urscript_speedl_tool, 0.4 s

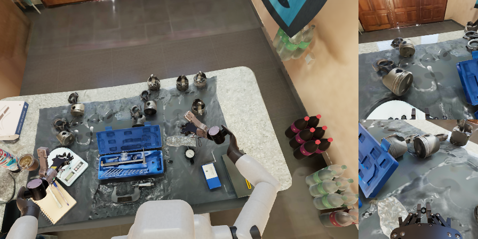R 0 1184 543, -68 57 46, 56 0 83, 11. L -636 1170 372, 7 57 82, 100 0 -8, 19. Camera 1264, -1 89 45, 100 2 0

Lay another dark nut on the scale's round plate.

speedl(in_tool([0.065, -0.126, 0.009, 0.31, 0.00, -0.20]), a=5) # right
rq_move(255) # right
speedl(in_tool([0.014, 0.138, 0.005, -0.42, -0.02, 0.29]), a=5) # left
rq_move(184) # left
